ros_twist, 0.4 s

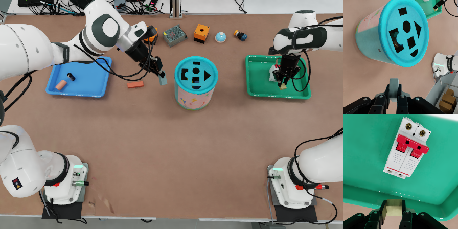R 444 -548 72, -41 -11 -90, 26 -97 0, 29. L 373 71 271, -30 -60 -74, -34 -66 67, 15. Camera -98 3 1024, 36 2 -93, 1 -100 -2

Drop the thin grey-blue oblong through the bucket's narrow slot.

right_twist: {linear: {x: 0.001, y: 0.000, z: -0.001}, angular: {x: 0.00, y: -0.01, z: 0.00}}
right_gripper: {position: 0.000}
left_twist: {linear: {x: 0.053, y: -0.081, z: 0.058}, angular: {x: -0.17, y: -0.55, z: -0.46}}
left_gripper: {position: 0.000}
